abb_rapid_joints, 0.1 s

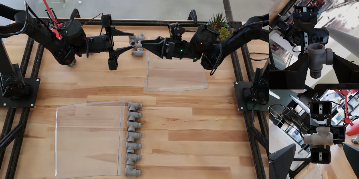R joints -22 107 32 82 -18 48, 122 -21 187, 7 99 11, 70 3 -71, 73. L joints 25 107 33 80 21 -137, 133 26 191, 7 -99 10, 70 12 70, 35. Camera -289 18 749, 39 -1 -92, 1 -100 1
T_ROB_R: MoveAbsJ [-22.3,107.2,32.4,81.8,-18.4,47.8], vmax, fine, tool0;
T_ROB_R: g_MoveTo 73.3;
T_ROB_L: MoveAbsJ [25.3,106.8,32.7,80.5,21.1,-137.5], vmax, fine, tool0;
T_ROB_L: g_MoveTo 34.9;

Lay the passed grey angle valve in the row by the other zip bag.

T_ROB_R: MoveAbsJ [-20.4,109.7,38.8,78.2,-16.0,47.0], vmax, fine, tool0;
T_ROB_R: g_MoveTo 73.8;
T_ROB_L: g_MoveTo 0.0;
